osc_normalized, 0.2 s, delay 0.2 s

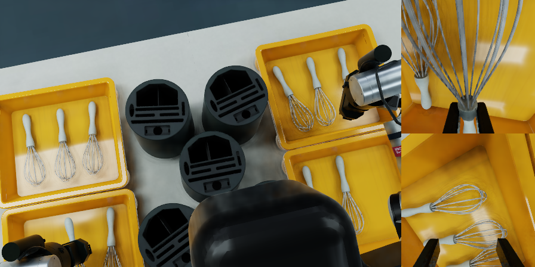R 388 -406 95, 17 -9 -98, -88 44 -19, 63. L 159 357 69, 11 -9 -99, -11 99 -11, 14. Camera 146 41 1097, 23 -5 -97, -21 -98 0

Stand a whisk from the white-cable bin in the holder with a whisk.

[0.076, -0.034, -0.018, 0.028, -0.049, -0.297, -1.00, 0.000, 0.000, 0.000, 0.000, 0.000, 0.000, 1.00]
